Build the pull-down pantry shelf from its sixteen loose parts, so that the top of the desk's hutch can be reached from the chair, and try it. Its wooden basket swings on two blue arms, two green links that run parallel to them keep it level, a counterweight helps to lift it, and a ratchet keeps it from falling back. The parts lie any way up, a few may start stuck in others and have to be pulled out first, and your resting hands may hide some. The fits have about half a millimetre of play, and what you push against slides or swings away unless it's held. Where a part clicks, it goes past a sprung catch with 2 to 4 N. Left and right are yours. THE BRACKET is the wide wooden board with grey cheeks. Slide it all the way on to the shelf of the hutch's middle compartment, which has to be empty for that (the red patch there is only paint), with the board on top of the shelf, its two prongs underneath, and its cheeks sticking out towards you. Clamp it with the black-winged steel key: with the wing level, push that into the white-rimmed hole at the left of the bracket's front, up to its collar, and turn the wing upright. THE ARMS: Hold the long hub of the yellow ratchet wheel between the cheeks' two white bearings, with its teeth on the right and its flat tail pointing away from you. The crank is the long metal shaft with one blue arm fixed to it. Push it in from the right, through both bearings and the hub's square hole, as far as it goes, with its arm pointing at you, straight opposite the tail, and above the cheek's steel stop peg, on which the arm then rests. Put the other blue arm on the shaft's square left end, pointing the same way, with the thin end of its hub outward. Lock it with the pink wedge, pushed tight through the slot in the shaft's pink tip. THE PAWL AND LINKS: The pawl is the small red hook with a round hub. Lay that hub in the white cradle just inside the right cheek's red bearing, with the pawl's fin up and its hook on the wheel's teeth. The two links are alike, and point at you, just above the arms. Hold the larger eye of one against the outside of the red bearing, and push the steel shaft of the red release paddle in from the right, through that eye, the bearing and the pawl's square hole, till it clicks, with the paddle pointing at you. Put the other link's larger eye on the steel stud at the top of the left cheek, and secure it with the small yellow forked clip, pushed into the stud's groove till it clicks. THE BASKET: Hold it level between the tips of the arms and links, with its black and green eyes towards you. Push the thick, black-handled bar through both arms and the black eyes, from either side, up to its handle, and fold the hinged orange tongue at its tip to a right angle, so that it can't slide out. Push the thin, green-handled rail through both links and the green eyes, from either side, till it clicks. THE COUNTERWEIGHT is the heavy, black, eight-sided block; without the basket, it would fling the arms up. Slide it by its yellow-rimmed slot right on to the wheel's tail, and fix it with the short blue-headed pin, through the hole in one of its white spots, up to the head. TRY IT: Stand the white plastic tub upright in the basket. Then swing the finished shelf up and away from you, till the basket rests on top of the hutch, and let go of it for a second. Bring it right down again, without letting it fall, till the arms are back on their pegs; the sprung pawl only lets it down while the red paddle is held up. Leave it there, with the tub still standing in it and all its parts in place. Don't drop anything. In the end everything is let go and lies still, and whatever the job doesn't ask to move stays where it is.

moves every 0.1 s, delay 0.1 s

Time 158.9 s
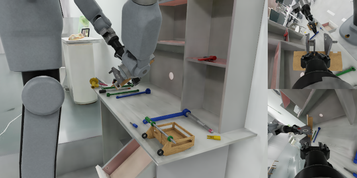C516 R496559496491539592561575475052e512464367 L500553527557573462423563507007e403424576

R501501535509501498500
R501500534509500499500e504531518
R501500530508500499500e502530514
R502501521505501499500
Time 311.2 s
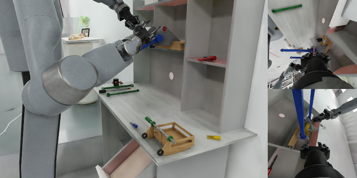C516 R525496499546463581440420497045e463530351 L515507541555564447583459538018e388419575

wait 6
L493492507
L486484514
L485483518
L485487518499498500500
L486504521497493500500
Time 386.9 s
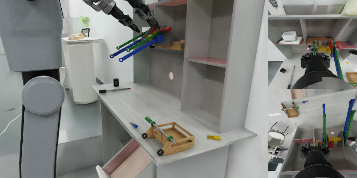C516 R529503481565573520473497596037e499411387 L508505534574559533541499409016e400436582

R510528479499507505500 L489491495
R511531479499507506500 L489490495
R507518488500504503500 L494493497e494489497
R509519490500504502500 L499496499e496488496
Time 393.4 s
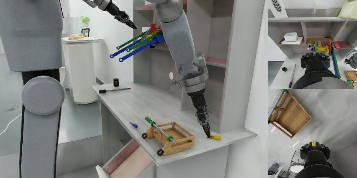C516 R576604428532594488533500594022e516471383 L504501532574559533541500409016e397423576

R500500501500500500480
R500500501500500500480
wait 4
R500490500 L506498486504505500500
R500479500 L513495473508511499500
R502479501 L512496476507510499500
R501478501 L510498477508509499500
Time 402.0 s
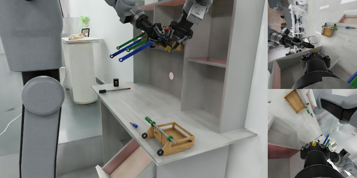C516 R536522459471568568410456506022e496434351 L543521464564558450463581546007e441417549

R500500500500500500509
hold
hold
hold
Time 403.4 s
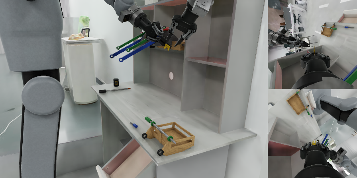C516 R539515452471568567410457505032e494432349 L539517467566559453464579549007e437414550

R507492490e497490502 L483489509505500500494e482492509
R512494486495501499500e498486507 L485488509505500499494
R515494478491501499500 L481484517507499498494
R520490476491502498500 L479478520508499498494
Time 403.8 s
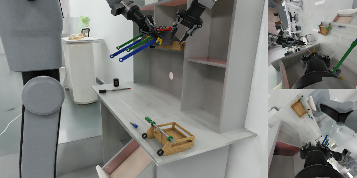C516 R541513447471572564410457508032e493428350 L533512472567562459464576555007e429409552

R513494485495502499500 L485489511506500500494
R514494484493502499500e499482515 L487488513506499499494
R518495477489502499500e500475522 L483485520509499498494
R524491474488502497500 L481479522510499497494
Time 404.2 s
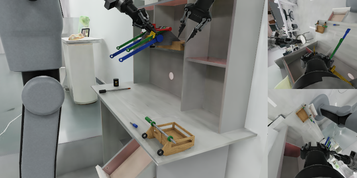C516 R547511439473579556410459514032e492423354 L527506479568565466464570562007e418402552

R516495483492502498500 L488488513506499499494
R507498494498502499500 L490488515507499499494
Re498489510 L487484523510498498494e472491500
Re498487512 L485479524511499497494e467491500
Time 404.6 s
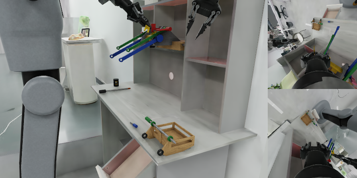C516 R552509434476583550409462519032e492418359 L521499488571567476465563569007e407396551

R500501497 L487481525512499498494
L490481528513498497494
L492483525512498497494
Re500493509 L494486527512498498494
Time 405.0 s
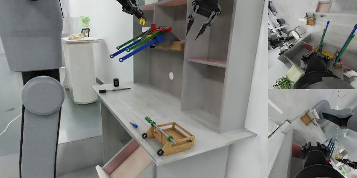C516 R552509434476584549409462520032e492414362 L516490500574567491465550579007e394391548

Re499492511 L498486531514498498494
R501500498 L500488526512498498494
L503490526511498498494e494498496
L505491532512498497494e496498497
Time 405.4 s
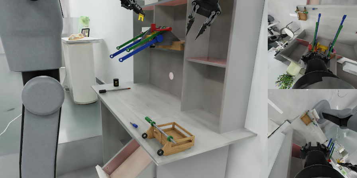C516 R552509434476584549409462520032e491413364 L516484512576565505464535587007e389388543

L506492531511498497494
Re500495507 L508494531511498498494
Re500494508 L511494533512498498494
L512494536512497498494
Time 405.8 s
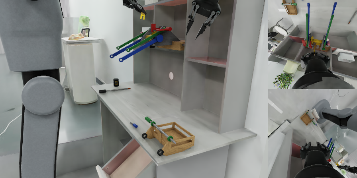C516 R552509434476584550409463520032e491412365 L519482525578560518463521591007e389387541

L514497535511497498494
L515499534510498498494e515501500
L515501532509498498494e515502502
L509501520505498499494
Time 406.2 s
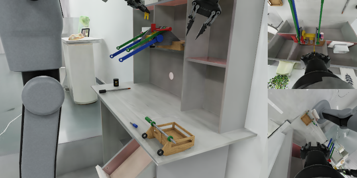C516 R552509434476584549409463520032e491411366 L525480538579554529461508592007e394386538

L508504515504499499494
Re500496506 L510505516504500499494
Re500496507 L509509516504499500494
L509505513504499499494
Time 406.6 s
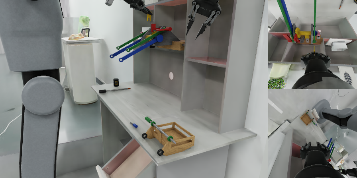C516 R552509434476584550409463520032e491410367 L528482545579551533460503592007e399387538

L505507507
L502508504e508505507
L501508501e506505508
L501508500
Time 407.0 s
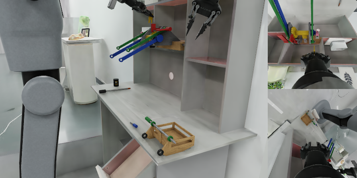C516 R552509434476584549409463520032e491410367 L529485547580550534460502592007e402387539

L501507500
L501507500
L500507501
L500505500
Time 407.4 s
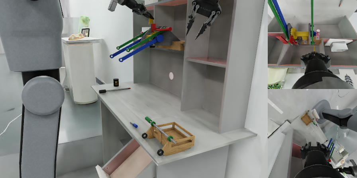C516 R552509434476584549409463520032e491410367 L529487547580550534460502591007e404389540

L500503500
Le501503504
hold
hold
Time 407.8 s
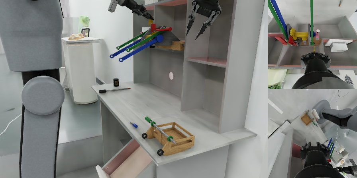C516 R552509434476584549409463520032e491410367 L529488547580550534460502592007e405389541

hold
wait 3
L501502501
L501504502501499500494
L501505502
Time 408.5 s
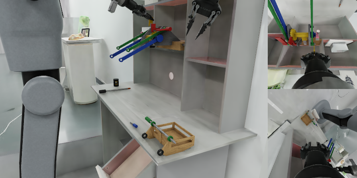C516 R552509434476584549409463520032e491410367 L529489547579550534460501591007e405389541

L501506500
L501505500
L500505500e503505508
L500506500e503506509
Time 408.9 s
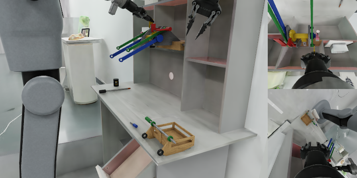C516 R552509434476584549409463520032e491410367 L530491547579550535459500591007e408390541

L500506500
L500506500
L500507500
L500507500
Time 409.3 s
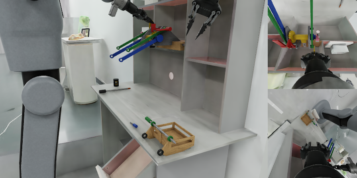C516 R552509434476584549409463520032e491410367 L530494547579550535459501591007e410392544

L500506500
L500505500e502505507
L500505500e502506509
L500505500
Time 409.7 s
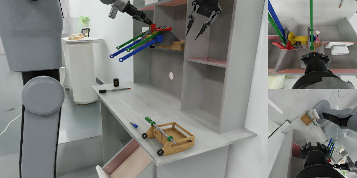C516 R552509434476584549409463520032e491410367 L530496547579550535459501591007e411393545

L500503500
L500500500
hold
hold
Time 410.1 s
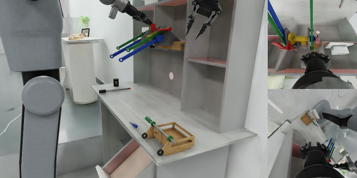C516 R552509434476584549409463520032e491410367 L530496547579550535459501591007e411394546

hold
hold
L500500500500500500514
L500500500500500500510
L500500500500500500507
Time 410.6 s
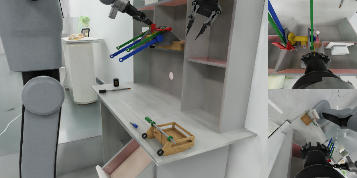C516 R552509434476584549409463520032e491410367 L530496547579550535459501591015e411394546

hold
hold
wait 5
R495513495496506501488 L493496497
R489526490493513502488 L486491494
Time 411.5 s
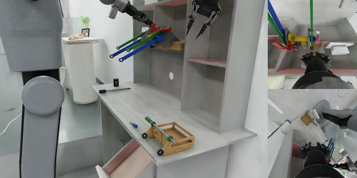C516 R552510433478584549410463522030e491410367 L529495547579550535459501591016e410394546

R487521492496509502491 L489493495
R486521491496508502500 L490495495
R489527489494511501500e493493500 L487494494e487501507
R486528489495510501500e494492503 L488493494e487501508
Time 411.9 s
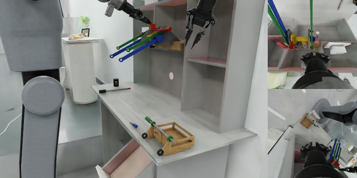C516 R549519430484587546415464539020e488409364 L524493546579550535459501591016e406392545

R486529488495509501500 L490493493
R487531487495509500500 L489492494
R486533486494509501500 L488492494
R486533487495509501500 L492496496
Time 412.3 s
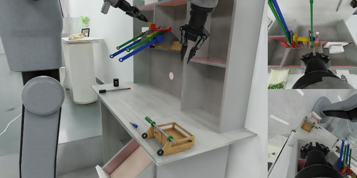C516 R546531425491591541422468554020e486408363 L520490543579550535459501591016e400392547

R487534487495508500500 L497499498
R485536486495508500500 Le500504507
R489522493498504501500 Le500505507
R489522492498504501500
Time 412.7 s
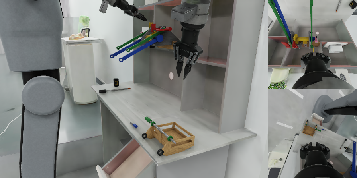C516 R541544419496593536429472565020e487410362 L519489543579550535459501591016e398392548

R492529489496506499500
R486536486495507499500
R489522492497504500500
R488521491498504500500e502513486
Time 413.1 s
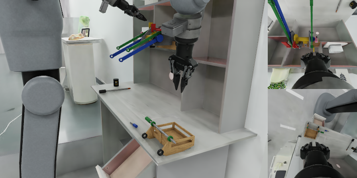C516 R539554415501595531434478572020e489413360 L519489543579550535459501591016e398393549

R491528488496507498500e503519482
R484534488496508499500 Le501504506
R488520495498504500500 Le501505506
R488520492498504499500e501517485
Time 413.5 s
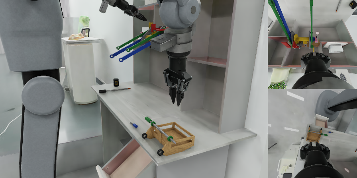C516 R536564410507596526440483578020e491419355 L519489543579550535459501591016e398393549

R490527487496507497500e501523480
R481533487496509498500
R487519495498505499500
R486518493498504498500
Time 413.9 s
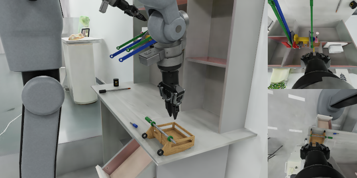C516 R533573405514597520448490585020e492425351 L519489543579550535459501591016e398393550

R490522488497507495500e499523483
R482525487497507498500e499527481
R486517494498505499500 Le501504506
R493514498499503498500 Le501505506
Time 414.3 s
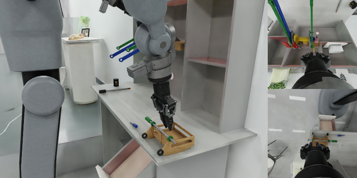C516 R530581400521597514455497589020e492432346 L519489543579550535459501591016e398394550

R495513499e502516494
R495513498499501500500e501516493
R497510498
R499508499499501499500
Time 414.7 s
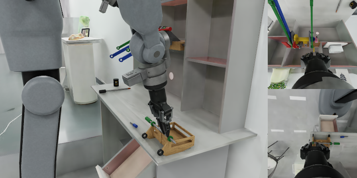C516 R528586399523597512457499590020e493437345 L519489543579550535459501591016e398395552

R499507499
R498507500500501499500
R499506499e500509496
R498507498499501500500
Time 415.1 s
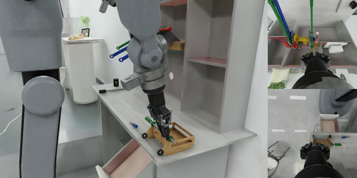C516 R528589399524596511459500591020e494440345 L519489543579550535459501591016e398395552

R499504499 Le501504505
Le501504505
hold
hold
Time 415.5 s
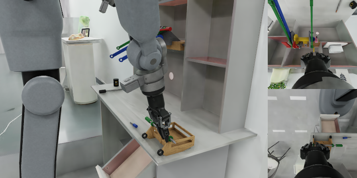C516 R528590398524596510459500591020e495442345 L519489543579550535459501591016e398396553

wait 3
R503508501
R506515501
R505513501
R503510501
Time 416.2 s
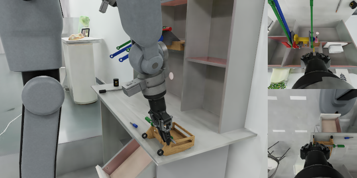C516 R529594398524596510459501591020e497444347 L519489543579550535459501591016e398396553

R503509502
R502509501
R501506501
R501505501
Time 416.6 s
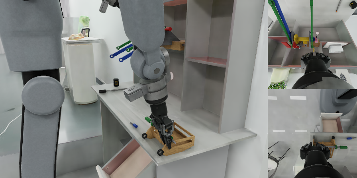C516 R530597399524596510459501591020e500446349 L519489543579550535459501591016e398396553

R501505501
R502506501
R502506501
R502505501
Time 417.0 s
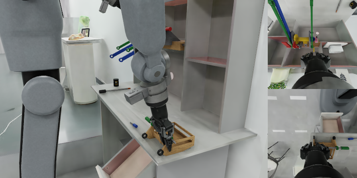C516 R531600399524596510459501591020e501447350 L519489543579550535459501591016e398396553

R500503501501500500481
R500501501501500500481
R500500500500500500490
hold
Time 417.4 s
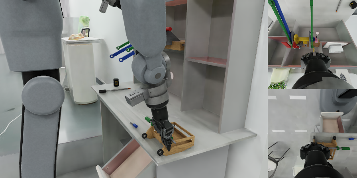C516 R531600399524596511459500591006e501448350 L519489543579550535459501591016e398396553

R500500500500500500495
R500500500500500500495
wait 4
R500491500 L495499485497501501512
R500483500 L490499471494502502512
R500479502 L489497467494503501508
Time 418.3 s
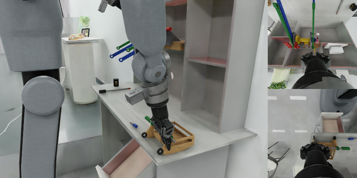C516 R531597399524596510459501591006e500446349 L517489537579553532460504592025e397396553

R499479502 L489499468493504501500
R499479501 L489501466492504502500
R500481501501501500495 L490501467493503502500
R498485505503504500495 L491502466493504502500
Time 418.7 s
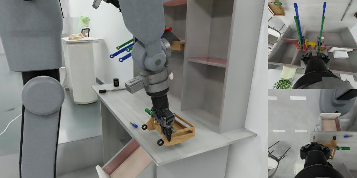C516 R531589399524596510460500592006e495442345 L512490523579558522464513592027e395397555

R495489507504505500495e487501485 L491505466492504503500e504506507
R494491508505505500495 L492506467492504503500
R493495516507507501495 L493508467492503502500
R492498523509508501495 L493510466492504502500
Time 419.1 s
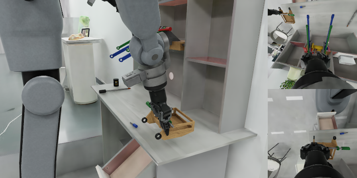C516 R529586402525596514467495594006e492442341 L509492511577562513467521592027e396398556

R490500524509507501495 L493511467492504503500
R488502528510506502495 L494512469492504503500
R488503533511506503495 L496514468491504502500
R489503532511506503495 L495515469491503503500
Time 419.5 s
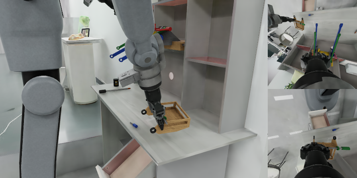C516 R525587414524594526479479596006e492447339 L507497496575566499472533590027e403401558

R490503532511505502495 L496518470492504503500
R490503533512504502495 L499519470491504503500
R489503532511503503495e503517499 L499520473492503503500
R490498526511503504495e496515493 L502520474492503502500
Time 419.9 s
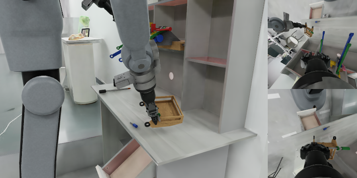C516 R521588427523589539486464592006e493452339 L506505484572568487475543587027e412405559

R492493522512504503495 L503523474491504503500e528521506
R494492519511504503495 L503523477491503503500e526522507
R492488517512503504495 L506524479492503503500
R492483515513502504495 L508527479492503503500
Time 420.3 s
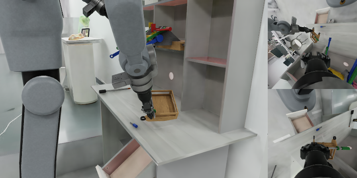C516 R517585435520583552493448585006e490456336 L507515473568569474478553582027e423413560

R493483511512503504495 L508526483493502503500
R493483512511502504495 L511524486495502502500
R492484512511502504495 L513520489497501500500
R494485511510502503495e485508488 L513518493498500500500
